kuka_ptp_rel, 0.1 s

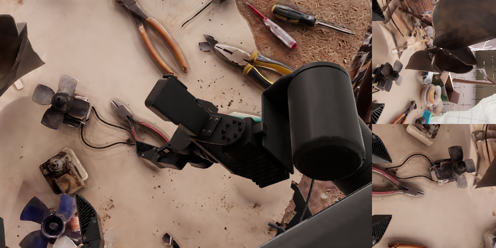R joints 3 -8 28 -138 -45 89 -34, 317 39 70, 47 42 -78, 58 -81 -8, 76. L joints 72 10 8 -148 7 -2 -3, 267 230 178, 95 -13 -27, -14 -99 -3, 108. Camera 169 47 811, 17 -7 -98, -39 -92 0

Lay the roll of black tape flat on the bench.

R: PTP_REL {A1 -1.13, A2 -1.55, A3 -0.95, A4 3.82, A5 -12.45, A6 -2.48, A7 -9.99}
R: GRIP(83.4)
